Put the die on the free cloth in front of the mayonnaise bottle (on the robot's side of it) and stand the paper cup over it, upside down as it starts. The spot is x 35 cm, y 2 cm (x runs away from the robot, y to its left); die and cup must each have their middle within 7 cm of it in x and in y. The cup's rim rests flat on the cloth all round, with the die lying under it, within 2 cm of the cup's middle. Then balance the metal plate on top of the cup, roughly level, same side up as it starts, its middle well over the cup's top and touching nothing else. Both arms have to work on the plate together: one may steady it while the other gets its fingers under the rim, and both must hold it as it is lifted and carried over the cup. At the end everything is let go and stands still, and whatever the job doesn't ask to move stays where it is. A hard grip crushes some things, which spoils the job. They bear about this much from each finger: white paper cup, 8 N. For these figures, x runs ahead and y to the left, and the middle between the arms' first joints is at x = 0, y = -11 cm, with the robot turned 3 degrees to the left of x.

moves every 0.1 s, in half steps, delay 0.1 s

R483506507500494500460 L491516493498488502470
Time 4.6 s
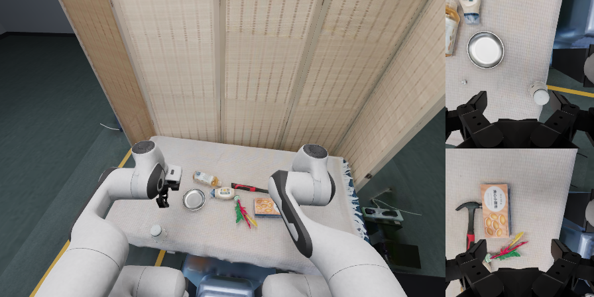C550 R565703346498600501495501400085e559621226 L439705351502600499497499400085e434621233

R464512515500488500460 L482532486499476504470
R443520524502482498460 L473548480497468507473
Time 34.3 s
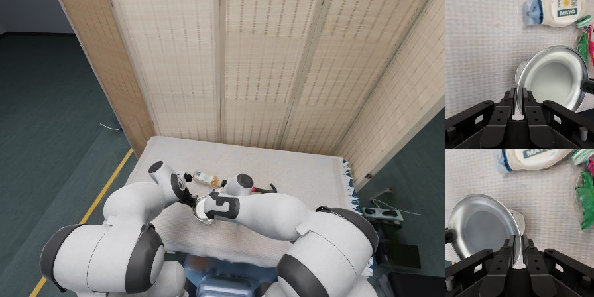C550 R491747353467594506592534482009e550613273 L459747359533594494593466483009e442612273

R502512498 L502514498
R502516500 L502520500
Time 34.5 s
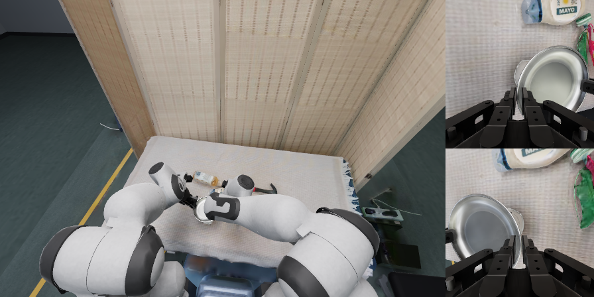C550 R491748353466594506592534482009e550613274 L459748359533594494593466483009e442612274

R502512502 L502516500
R502510502 L502514500
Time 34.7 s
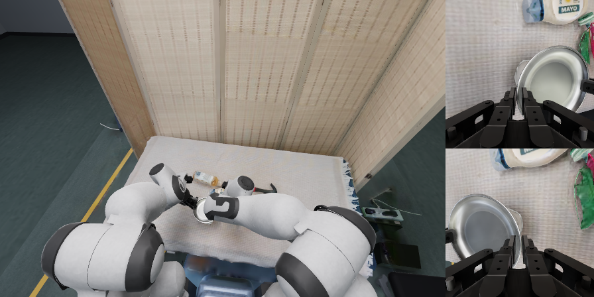C550 R491750353467594506592534482009e549614275 L459750359533594494593466483009e441612275

R500512500 L500514500
R500512500 L502514500
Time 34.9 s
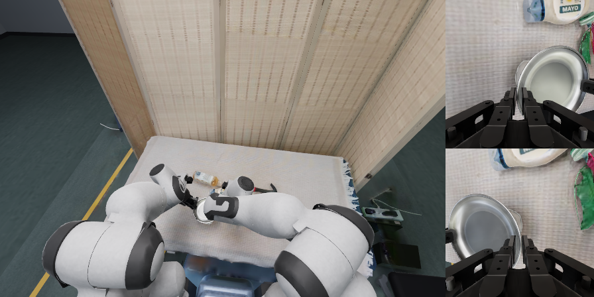C550 R491751353466594506592534482009e549614276 L459751359533594494593466483009e441613276

R500506502 L500510500
hold
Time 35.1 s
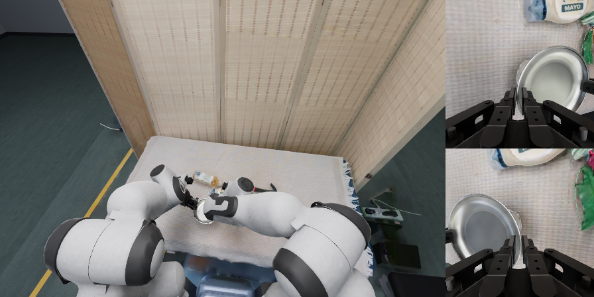C550 R491752353466594506592534482009e549614277 L459752359533594494593466483009e441613277

hold
hold
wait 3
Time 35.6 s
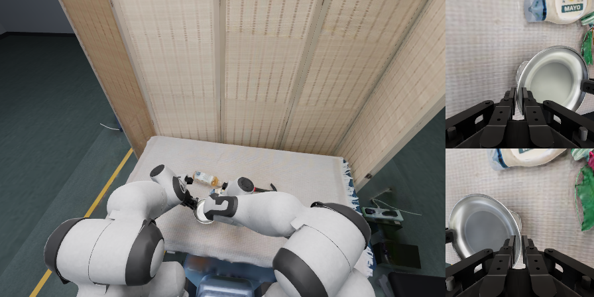C550 R491752353466594506592534482009e549614277 L459752359533594494593466483009e441613277

R502500500500500500525 L502502500500502500526
R502500500500500500525 L502502500500502500526
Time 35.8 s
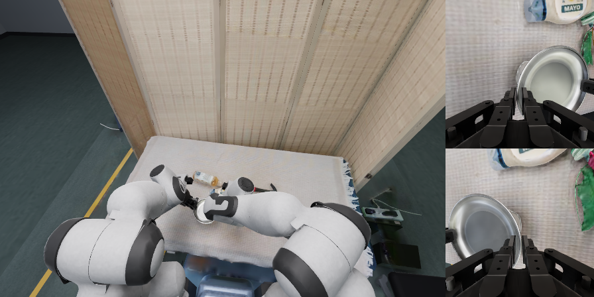C550 R491752353466594506592534482010e549614277 L459752359534594494592466483010e441613277

R500500500500500500523 L502502500498500500524
R494498499500498500515 L500498502500498500516
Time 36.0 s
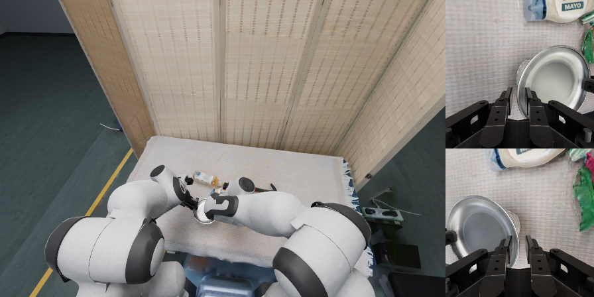C550 R492752353467594506592534482027e549614277 L459753359533594494592466483027e441613278

R494498499500498500506 L502494502500500500507
L502496500
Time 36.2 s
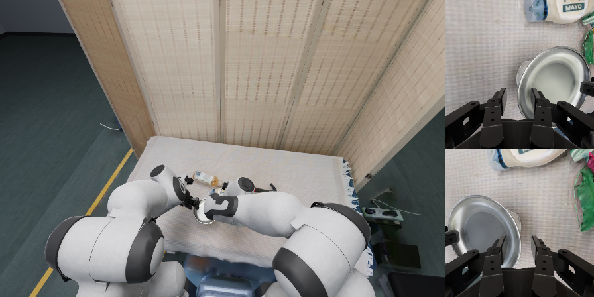C550 R491752353466594506592534483034e549614277 L459752359533594494592466483034e441613278

hold
hold
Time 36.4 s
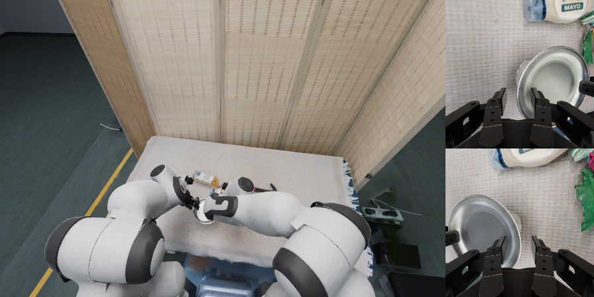C550 R491752353466594506592534483034e549614277 L460752359533594494592466483034e441613278

hold
hold
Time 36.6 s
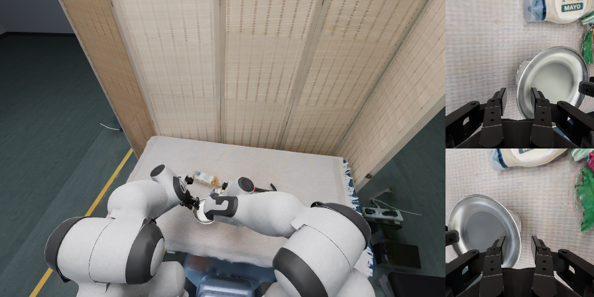C550 R491752353467594506592534483034e549614277 L460752359533594494592466483034e441613277

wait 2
R506480499 L494482501
R512462496 L486462502
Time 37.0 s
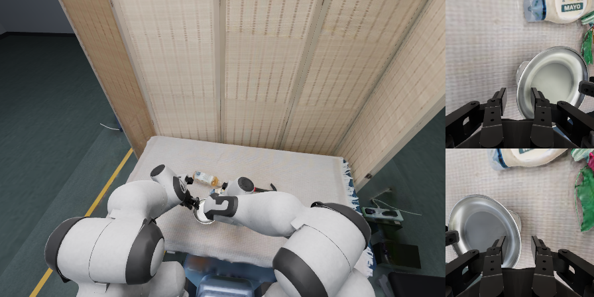C550 R492751353467594506592534483034e549614275 L459751359533594494592466483034e441612276

R521430495 L480430503
R525416490 L478416501
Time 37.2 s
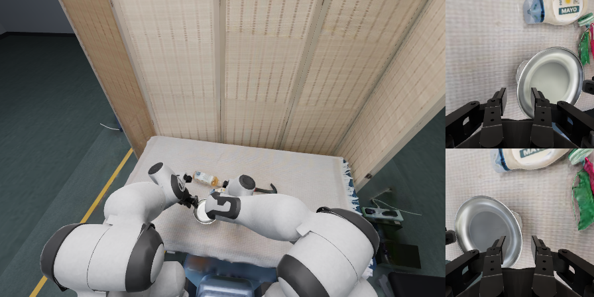C550 R493744353466594506592534483034e552613269 L457745359533594494592466483034e442612270

R521420493 L482422501
R517434493 L484436502
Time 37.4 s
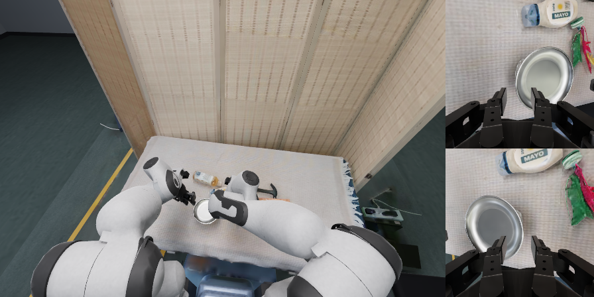C550 R495737352466594506592534483034e554612262 L456738360533594494592466483034e443612265

R510472497 L492472501
R504494499 L496492501
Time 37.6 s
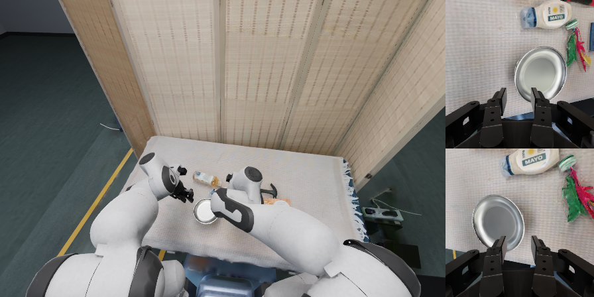C550 R497731352466594506592534483034e556612256 L454731360533594494592466483034e444613261

R500506500 L502506498
L502504502
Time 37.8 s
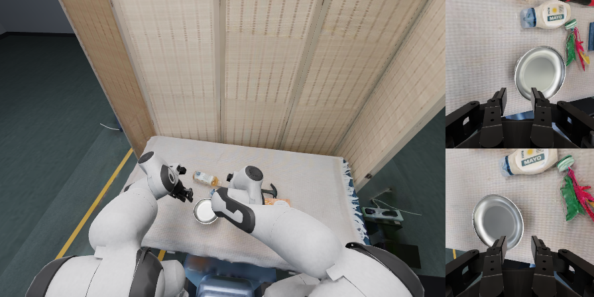C550 R497731352467594506592534483034e556612255 L454731360533594493592466483034e444613261

L503502504
L502502502
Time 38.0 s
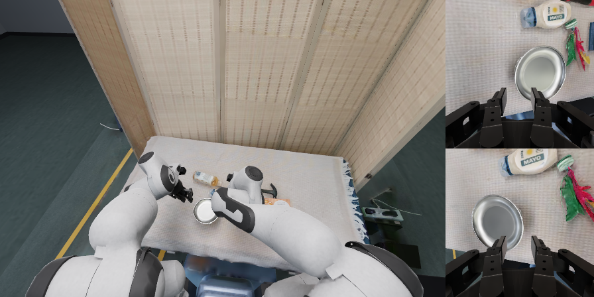C550 R497731352467594506592534483034e556612256 L454732360533594493593466483034e444613261

hold
hold
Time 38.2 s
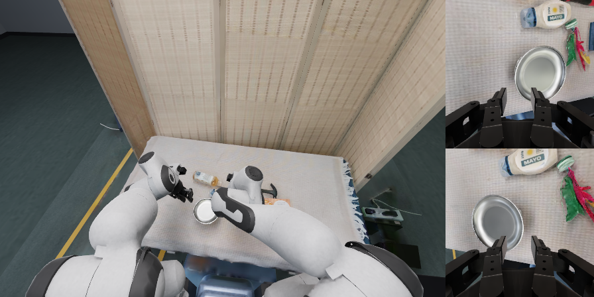C550 R497731352467594506592534483034e556612256 L454732360533594493593466483034e444613261

hold
hold
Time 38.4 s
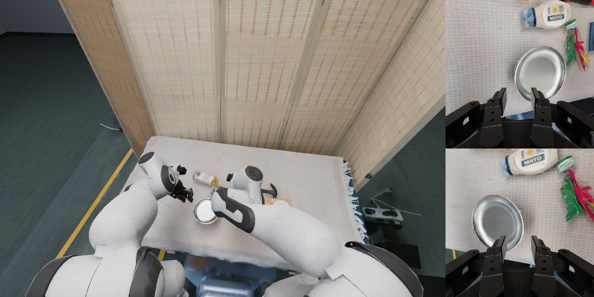C550 R497731352467594506592534483034e556612256 L454732360533594493592466483034e444613261

hold
hold
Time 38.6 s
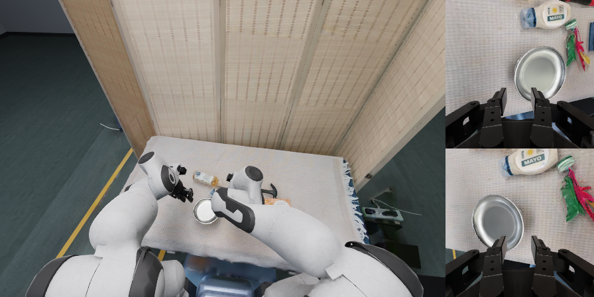C550 R497731352467594506592534483034e556612256 L454732360533594494592466483034e444613261

hold
hold
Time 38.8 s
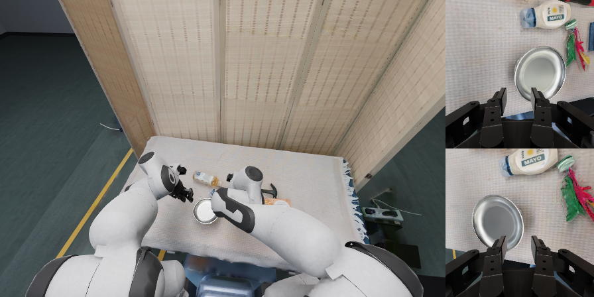C550 R497731352467594506592534483034e556612256 L454732360533594494592466483034e444613261

hold
hold
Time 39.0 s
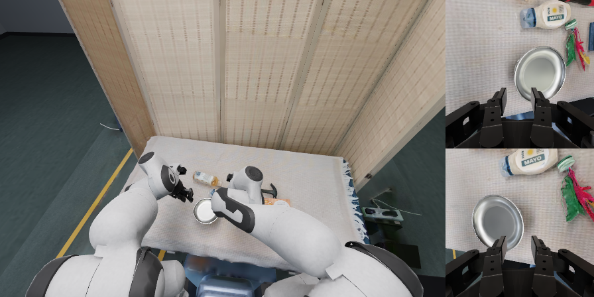C550 R497731352467594506592534483034e556612256 L454732360533594494592466483034e444613261

hold
hold
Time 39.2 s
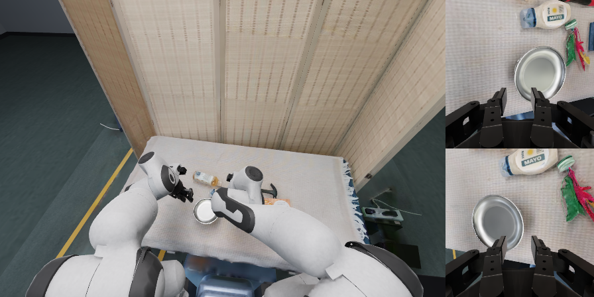C550 R497731352467594506592534483034e556612256 L454732360533594494592466483034e444613261

done
